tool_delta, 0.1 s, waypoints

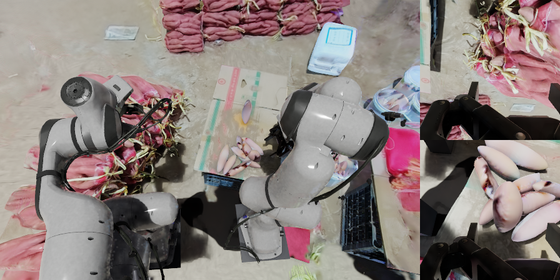R 277 1015 500, -60 78 -14, -17 5 98, 86. L -307 710 493, -4 89 45, -100 -2 -6, 89. Camera 1138, 0 88 47, 100 0 0

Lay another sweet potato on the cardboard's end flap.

R501501508494498499500
